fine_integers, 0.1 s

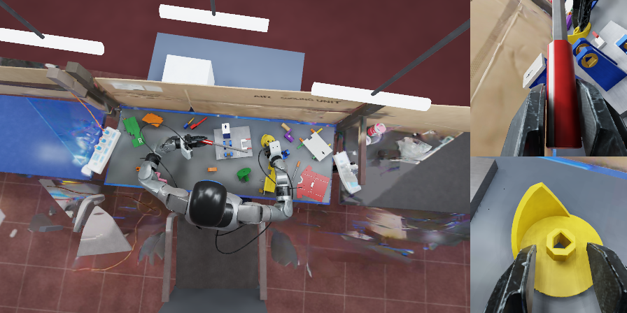R 336 -202 20, 77 34 -54, 41 -91 0, 35. L 279 97 128, 27 -95 -14, -61 -6 -79, 19. Camera 55 -72 1270, 15 2 -99, 15 -99 0
33585,-20217,2020,-25393,-5473,-13802,3492,27918,9705,12802,9832,-19690,18875,1893

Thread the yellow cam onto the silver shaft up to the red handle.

33959,-20041,1812,-25381,-5484,-13794,0,27910,9723,12784,9832,-19690,18874,0
